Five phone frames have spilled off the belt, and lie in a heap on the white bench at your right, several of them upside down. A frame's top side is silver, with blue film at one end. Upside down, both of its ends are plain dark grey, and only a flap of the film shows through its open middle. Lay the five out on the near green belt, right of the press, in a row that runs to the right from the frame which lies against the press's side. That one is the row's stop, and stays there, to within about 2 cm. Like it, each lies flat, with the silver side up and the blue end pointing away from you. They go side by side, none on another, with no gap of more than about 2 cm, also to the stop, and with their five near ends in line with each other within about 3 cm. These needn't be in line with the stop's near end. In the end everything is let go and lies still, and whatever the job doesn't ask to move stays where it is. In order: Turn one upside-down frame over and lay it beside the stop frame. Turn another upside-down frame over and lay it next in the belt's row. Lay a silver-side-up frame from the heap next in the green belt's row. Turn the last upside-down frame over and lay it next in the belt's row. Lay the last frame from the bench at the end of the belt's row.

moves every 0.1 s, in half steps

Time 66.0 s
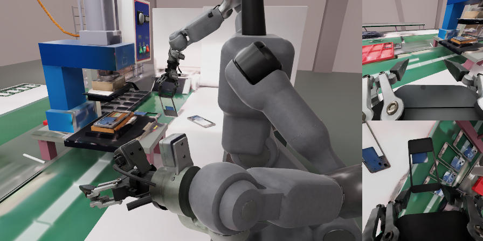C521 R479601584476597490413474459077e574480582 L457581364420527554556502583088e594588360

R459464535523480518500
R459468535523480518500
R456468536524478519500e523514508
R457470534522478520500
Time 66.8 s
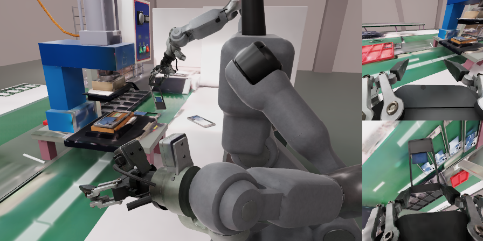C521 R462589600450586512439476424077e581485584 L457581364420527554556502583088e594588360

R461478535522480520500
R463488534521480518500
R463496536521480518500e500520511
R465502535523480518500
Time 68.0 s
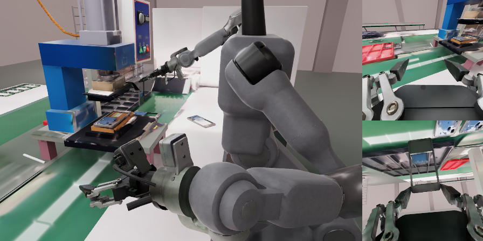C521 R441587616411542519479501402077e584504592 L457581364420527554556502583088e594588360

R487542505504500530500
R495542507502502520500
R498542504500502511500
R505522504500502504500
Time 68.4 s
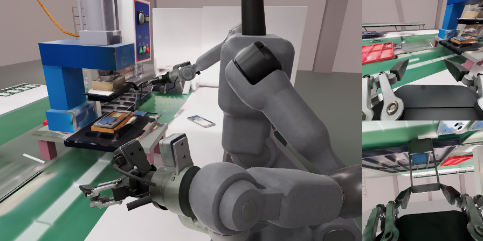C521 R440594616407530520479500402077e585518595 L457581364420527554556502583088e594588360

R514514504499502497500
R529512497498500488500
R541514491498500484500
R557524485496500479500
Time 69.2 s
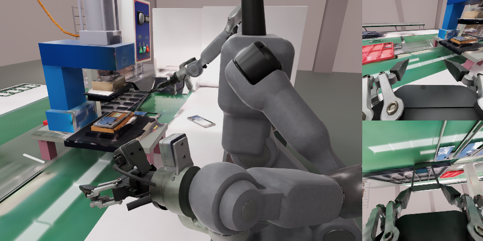C521 R457603613416550519478500402077e582498590 L457581364420527554556502583088e594588360

R543534492497500481500
R537538494497500481500
R541552491495500476500
R534544493495500481500
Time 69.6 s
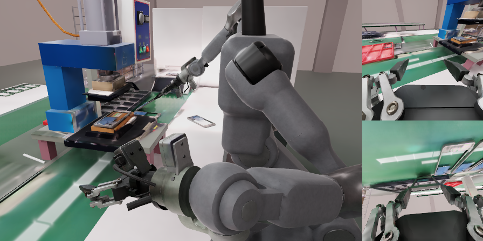C521 R465612611424562517478500402077e580494589 L457581364420527554556502583088e594588360

R527546494495498481500
R527558492495498476500
R518542499498500484500
R512542498497500486500
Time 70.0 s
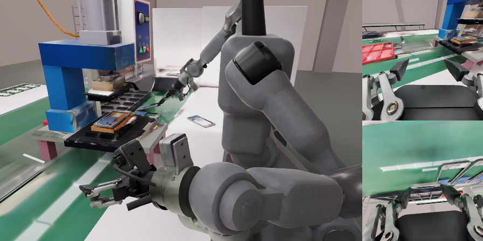C521 R469621610433572515479500402077e578496590 L457581364420527554556502583088e594588360

R513556499495500481500
R508556501495502481500
R503548503496502483500
R499526502499500493514
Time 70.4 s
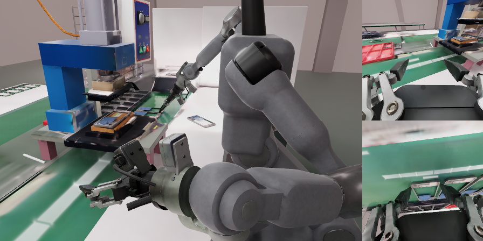C521 R471631609442581513479500402078e576502593 L457581364420527554556502583088e594588360

R498508504498500499505e491502500
Re492494499
R500500504
hold
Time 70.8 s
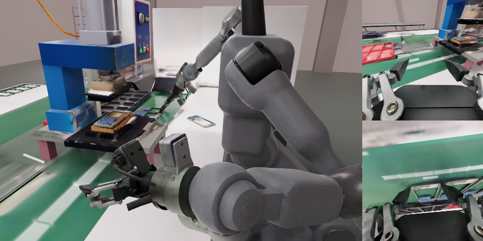C521 R471632609442581512479499402082e575502593 L457581364420527554556502583088e594588360

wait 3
R499484502
R500470500
R511448496502500501505
R526436491501500498505
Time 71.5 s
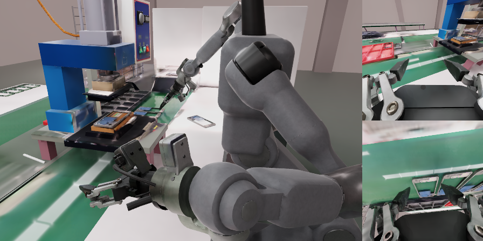C521 R472625609442581513478500402084e576495590 L457581364420527554556502583088e594588360

R554430486
R577432483
R558462488
R521490496
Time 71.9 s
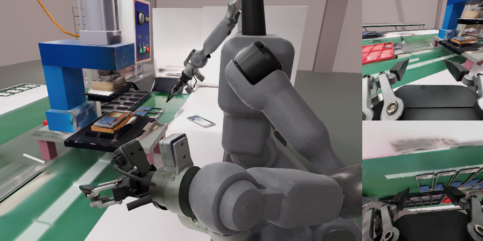C521 R483614607443581513478500402087e579480581 L457581364420527554556502583088e594588360

R503500497
hold
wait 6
R524500480497506501500
R547502462494512499500
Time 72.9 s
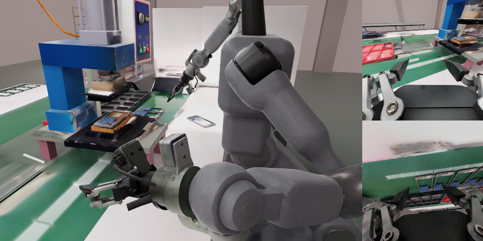C521 R486614605443581513475499403087e580479580 L457581364420527554556502583088e594588360

R540504467494510498500
R540502469496508498500
R549502462496510498500
R553506458494510498500
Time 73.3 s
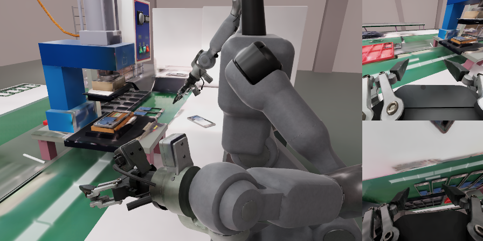C521 R494615598445582515468495405087e583474576 L457581364420527554556502583088e594588360

R551506457494512498500
R556506457493516495500
R538506468495510496500
R533506473495510496500
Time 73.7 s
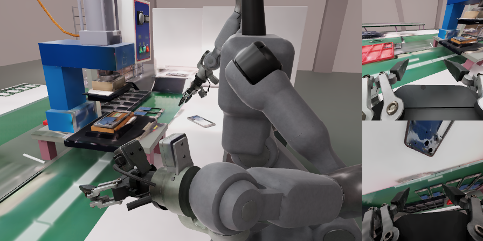C521 R503616590448584516460493409087e585471573 L457581364420527554556502583088e594588360

R541508470495514496500
R545508463494516493500
R544510464492516492500
R535508469492514492500
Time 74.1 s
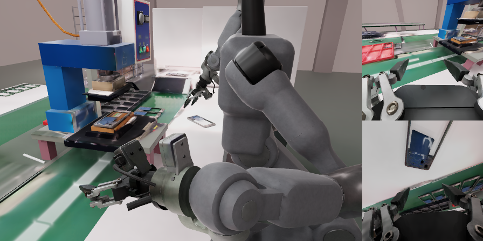C521 R512617584453587518449490414087e586469570 L457581364420527554556502583088e594588360

R533510475494516493500
R527508477495516491500
R526508476495516491500
R518506479495514491500
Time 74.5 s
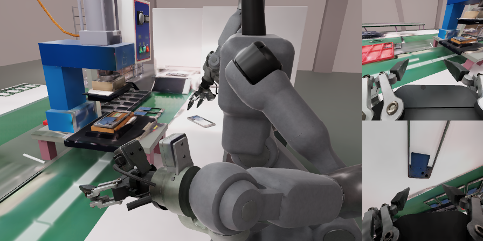C521 R518619580461590520438491422087e586468570 L457581364420527554556502583088e594588360

R517506481493512491500
R513506484495512491500
R515506485496514489500
R515508480494512489500
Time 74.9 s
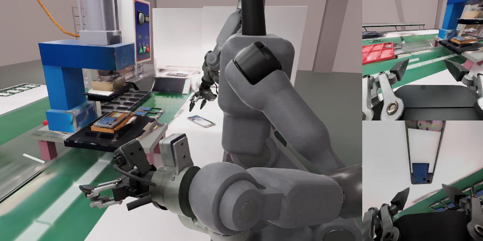C521 R522620577470593520429493430087e586469570 L457581364420527554556502583088e594588360

R512508481496512489500
R513508484495512491500
R510508482495508491500
R509508489497506492500
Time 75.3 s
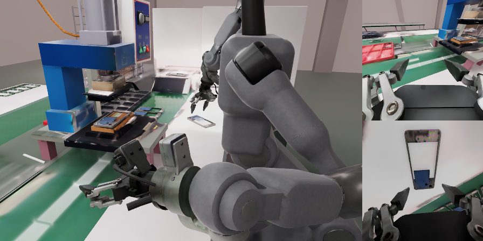C521 R525622574478596520423496436087e585470571 L457581364420527554556502583088e594588360

R501504492
R505504493499504497500
R509506493498506495500
R509506489497506492500
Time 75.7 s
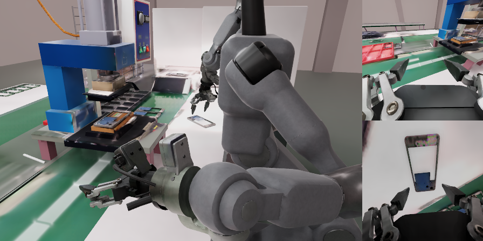C521 R526622573482596520421498439087e585471572 L457581364420527554556502583088e594588360

R507504490497506492500
R500502496
hold
hold
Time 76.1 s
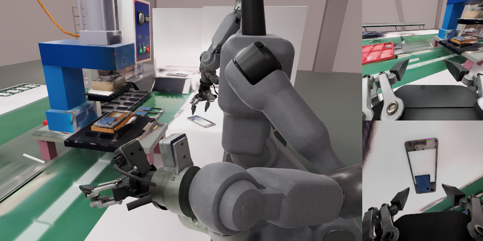C521 R527623572485597519419499441087e584473574 L457581364420527554556502583088e594588360

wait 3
R499530502
R497558501503500499500
R502544496
R503528493
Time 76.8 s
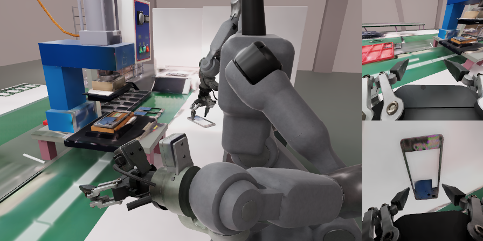C521 R526630572486597520420500441087e580480581 L457581364420527554556502583088e594588360

R500522500
R501516498
R501506498
R499500502500500500493
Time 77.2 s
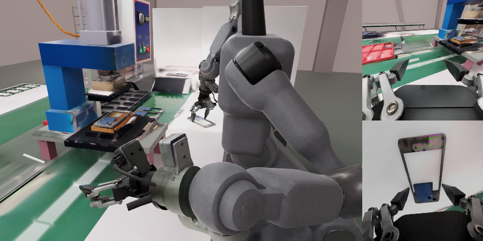C521 R527633572486597520419500441086e579482582 L457581364420527554556502583088e594588360

R499500502500500500493
R497500501500500500486
R497500501500502500486
R500502500500502500486
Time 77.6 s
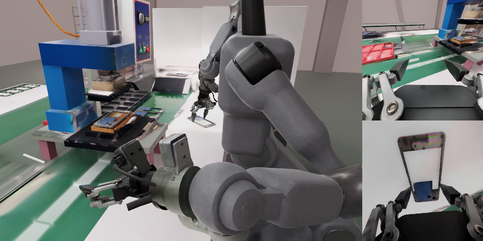C521 R526632572486597520419501441077e580482582 L457581364420527554556502583088e594588360

R503498499500500500489
R503498499500500500490
R503500497500500500493
hold
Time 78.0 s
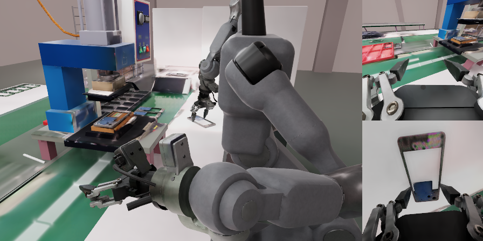C521 R526632572486597520419500441076e580481582 L457581364420527554556502583088e594588360

R503486499
R503472499
R498444499
R498428499
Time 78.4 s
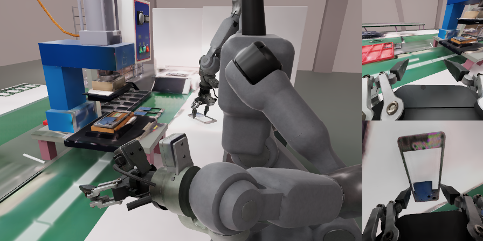C521 R527625572487597519419501441076e582475577 L457581364420527554556502583088e594588360

R496450505
R496480505
hold
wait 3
R478496521505492504490
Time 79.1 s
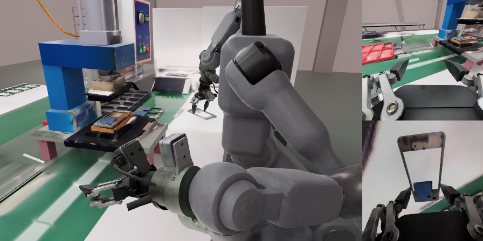C521 R526621573485597521420500440076e584471572 L457581364420527554556502583088e594588360

R454494541508486508490
R463496536506490507490
R461498535504490506490
R453498543505488504490
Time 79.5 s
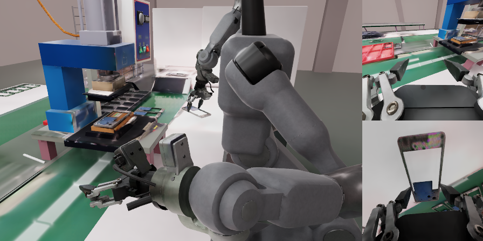C521 R518620580479595523426500433076e583472574 L457581364420527554556502583088e594588360

R442494553505488504490
R458496536503492503490
R457498538505492504490
R451500542503488503490
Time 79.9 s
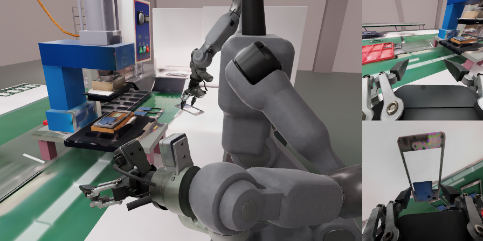C521 R509619588475594523431500427076e581474576 L457581364420527554556502583088e594588360

R443498552503486503490
R459498539503490503490
R458498536503492503490
R451500542502488501490
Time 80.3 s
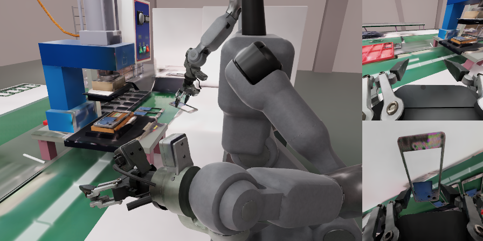C521 R500618596472593523438500422076e579477579 L457581364420527554556502583088e594588360

R442500553504486502490
R459500539501492503490
R460502537499492502490
R450504544502486501490
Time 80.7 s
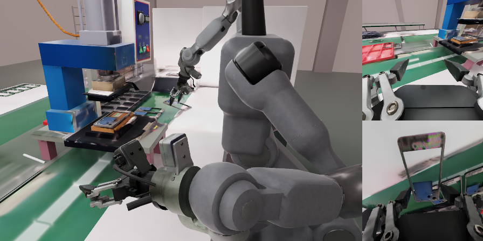C521 R490618604469593521445501416076e576482582 L457581364420527554556502583088e594588360

R441504555502486501490
R460504537500492500490
R459504539503492499490
R451506542501486498490
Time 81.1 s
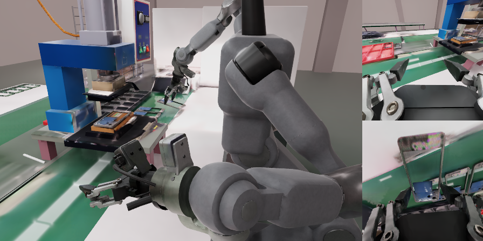C521 R481619612468593519453502412076e571487586 L457581364420527554556502583088e594588360

R442506553500486500490
R460506542500492500490
R461508540499492497490e444504500
R453510543498488495490e424502493
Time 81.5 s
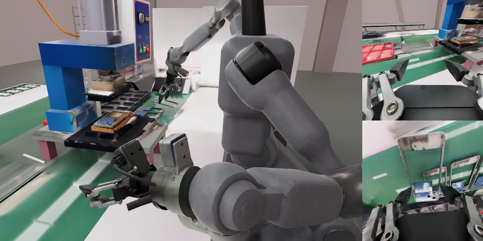C521 R472620619468594514461501408076e563490587 L457581364420527554556502583088e594588360

R448508560502486494490
R467508540502492496490
R468510538501492494490e431506488
R455510544497486492490e405512478
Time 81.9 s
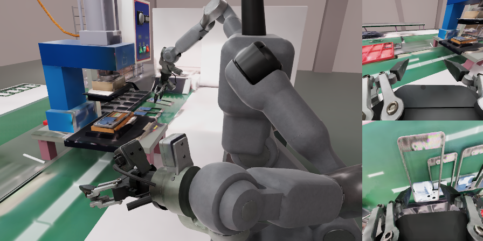C521 R463622626470595510469500405076e549493586 L457581364420527554556502583088e594588360

R459508550501486492490
R466520548500488489490
R462530542495484487490
R474536535499490493490e419548480
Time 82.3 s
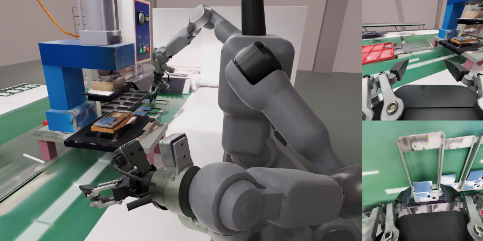C521 R455625633475597504479498402076e532500583 L457581364420527554556502583088e594588360

R493540521e451528483
R509534508
R507522505
R500510504
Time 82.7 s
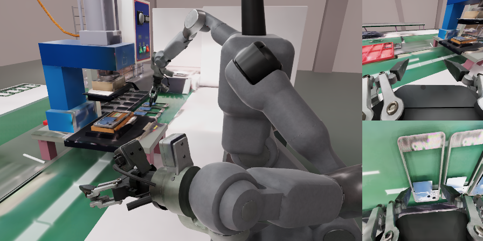C521 R455631635476597505479500402076e526503581 L457581364420527554556502583088e594588360

R499504502
R497502503502500501514e487498490
R497500503500500500506e487498490
R504502502
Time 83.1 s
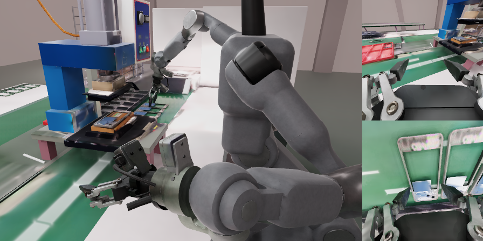C521 R455631635476597504479499402082e525504580 L457581364420527554556502583088e594588360

R505502504
R503502503
hold
R502486501
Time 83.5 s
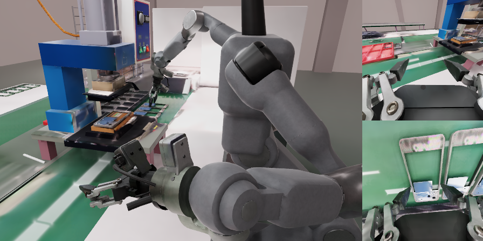C521 R455631635477597505479500402082e525503580 L457581364420527554556502583088e594588360

R500470500
R510446498502500501506
R522434494500500500506
R549428487499500502505e537420481
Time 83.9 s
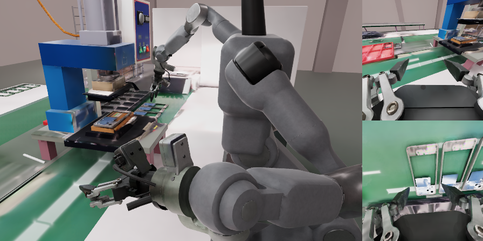C521 R459621635476597505480500402086e529495579 L457581364420527554556502583088e594588360

R575430482e550410476
R558458488
R518484495
hold
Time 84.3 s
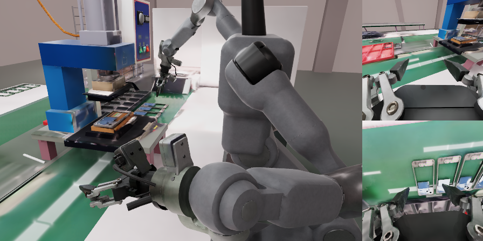C521 R467614633476597505479500402087e535486576 L457581364420527554556502583088e594588360

hold
hold
hold
hold
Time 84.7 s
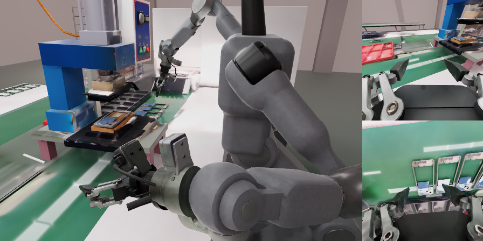C521 R467614633476597505479500402087e535485576 L457581364420527554556502583088e594588360

hold
hold
hold
hold
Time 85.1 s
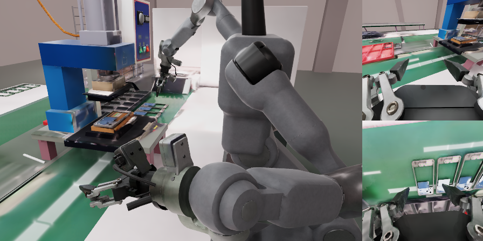C521 R467614633476597505479500402087e535485576 L457581364420527554556502583088e594588360

hold
hold
hold
hold
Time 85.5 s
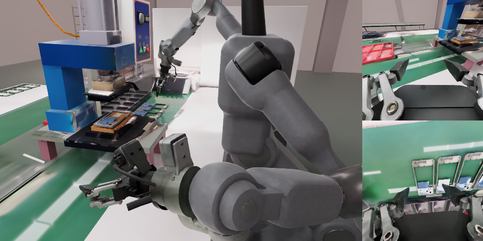C521 R467614633476597505479500402087e535485576 L457581364420527554556502583088e594588360

done
